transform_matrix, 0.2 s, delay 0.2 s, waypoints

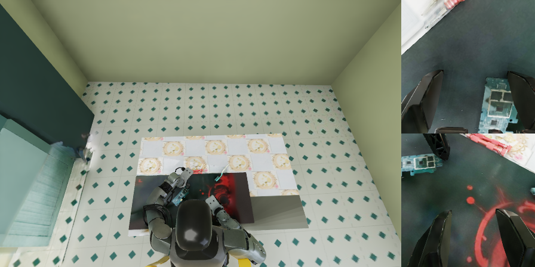R 199 -52 78, 68 45 -58, 59 -81 6, 40. L 302 87 18, 17 -14 -98, -61 -79 1, 63. Camera 3 -8 1156, 50 0 -87, 0 -100 0
right matrix: 0.445 0.588 0.675 0.199 0.383 -0.807 0.450 -0.052 0.809 0.058 -0.584 0.078; gripper: 0.040
left matrix: 0.774 -0.609 0.172 0.302 -0.592 -0.793 -0.140 0.087 0.222 0.006 -0.975 0.018; gripper: 0.063

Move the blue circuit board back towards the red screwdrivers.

right matrix: 0.419 0.593 0.687 0.204 0.369 -0.803 0.468 -0.051 0.830 0.057 -0.555 0.086
left matrix: 0.775 -0.606 0.181 0.304 -0.590 -0.796 -0.138 0.088 0.228 0.000 -0.974 0.019; gripper: 0.064
